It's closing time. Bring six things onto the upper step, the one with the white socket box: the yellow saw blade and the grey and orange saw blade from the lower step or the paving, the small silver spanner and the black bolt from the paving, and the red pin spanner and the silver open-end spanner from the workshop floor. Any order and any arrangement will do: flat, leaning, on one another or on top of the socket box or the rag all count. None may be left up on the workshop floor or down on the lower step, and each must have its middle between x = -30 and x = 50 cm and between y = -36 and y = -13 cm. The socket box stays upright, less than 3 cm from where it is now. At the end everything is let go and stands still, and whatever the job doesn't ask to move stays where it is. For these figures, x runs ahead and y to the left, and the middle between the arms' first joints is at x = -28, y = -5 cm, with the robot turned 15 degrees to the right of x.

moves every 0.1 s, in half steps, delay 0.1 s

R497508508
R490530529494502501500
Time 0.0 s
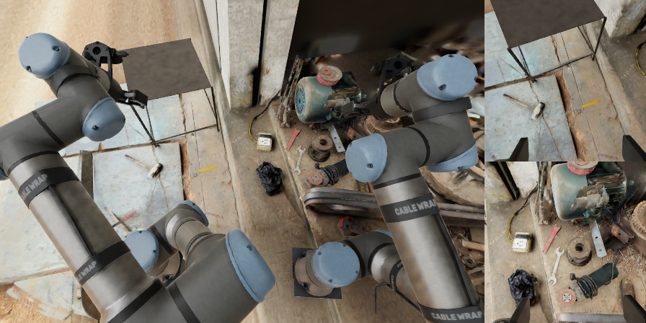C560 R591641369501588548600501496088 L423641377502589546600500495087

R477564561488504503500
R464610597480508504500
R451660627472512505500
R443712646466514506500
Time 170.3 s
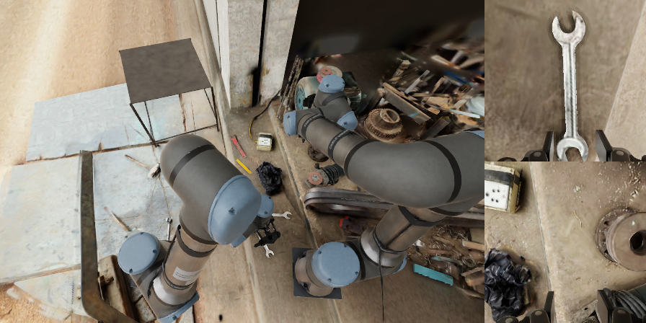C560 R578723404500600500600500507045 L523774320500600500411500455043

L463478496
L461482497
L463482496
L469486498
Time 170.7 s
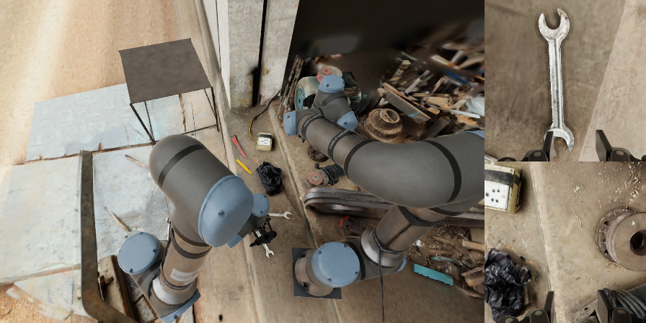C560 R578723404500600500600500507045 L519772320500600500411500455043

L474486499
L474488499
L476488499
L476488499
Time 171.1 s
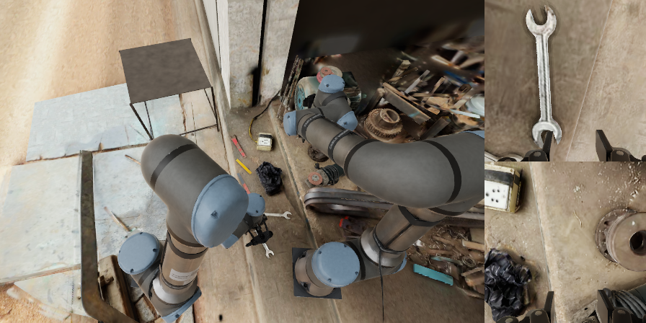C560 R578723404500600500600500507045 L515770319500600500411500455043

L478488499
L480490498
L482490500
L486492500
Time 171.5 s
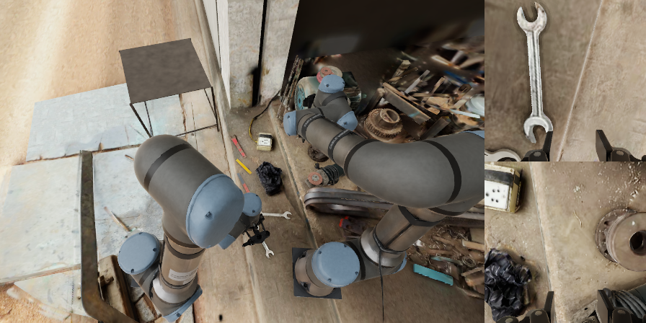C560 R578723404500600500600500507045 L513769319500600500411500455043

L486492500
L488494499
L488494499
L488494499
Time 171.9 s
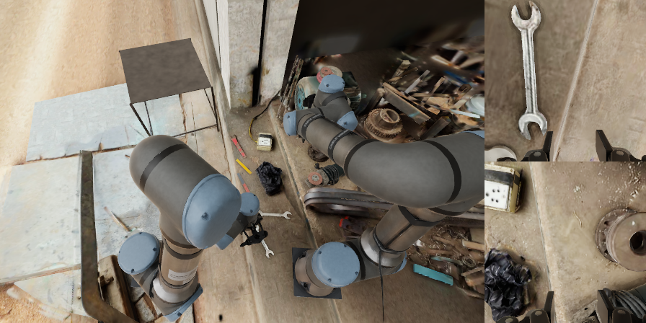C560 R578723404500600500600500507045 L511769319500600500411500455043

L490494501
L490494501
L490494501
L492494501
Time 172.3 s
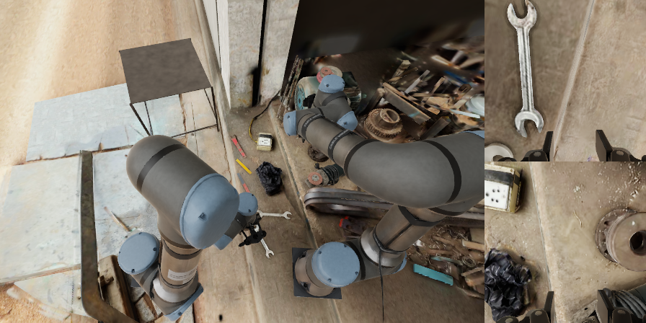C560 R578723404500600500600500507045 L510768319500600500411500455043

L494494501
L494494499
L494496499
L492496499
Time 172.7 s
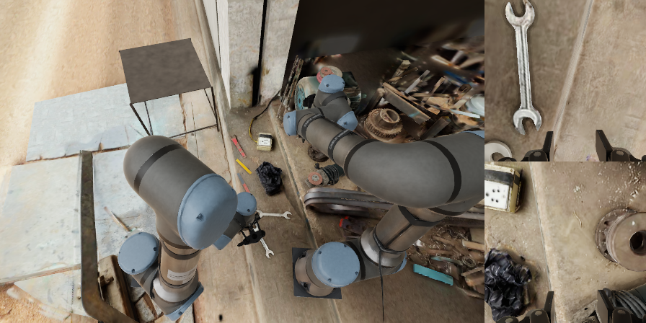C560 R578723404500600500600500507045 L509768319500600500411500455043

L492496499
L492496499
L492496499
L492496499
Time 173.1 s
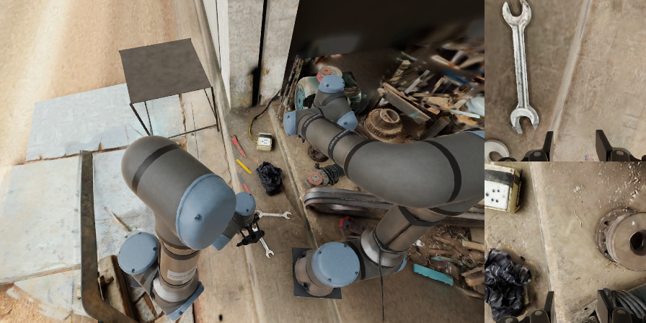C560 R578723404500600500600500507045 L508767319500600500411500455043

L492496501
L494496501
L496496500
hold
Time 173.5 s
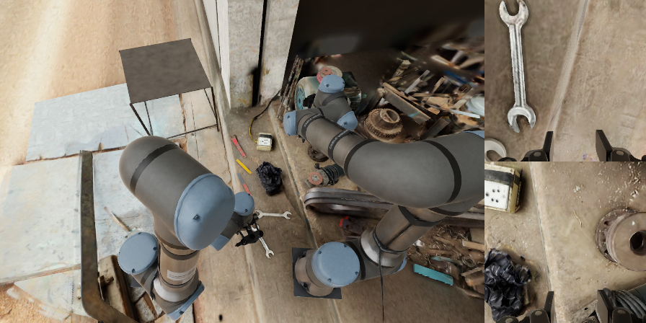C560 R578723404500600500600500507045 L507767319500600500411500455043

hold
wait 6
L499502504
L488506518500500504500
L472512538499500506500
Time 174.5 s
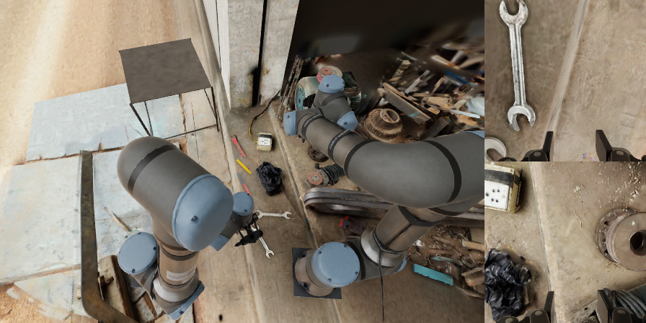C560 R578723404500600500600500507045 L507767319500600500411500455043

L449520563497500510500
L424528584494500515500
L396534603492500519500
L367540617489502522500
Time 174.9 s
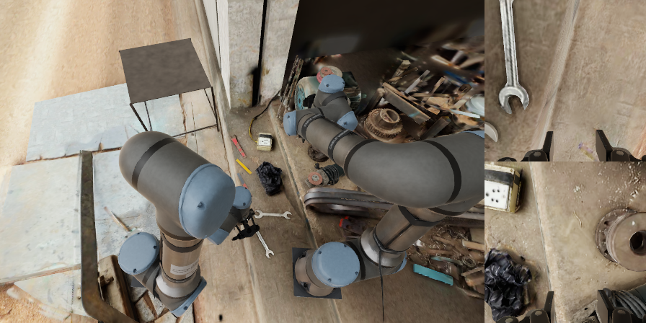C560 R578723404500600500600500507045 L500769327495600499411495455043

L340546622483502522500
L311550620477504523500
L284552609470504522500
L261554592464504521500
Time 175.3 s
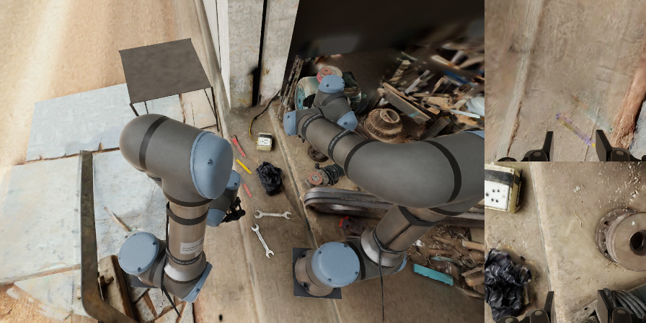C560 R578723404500600500600500507045 L481774342486599492411484456043

L310542562471502514500
L298544543467502510500
L287544522462504505500
L262548501456504499500
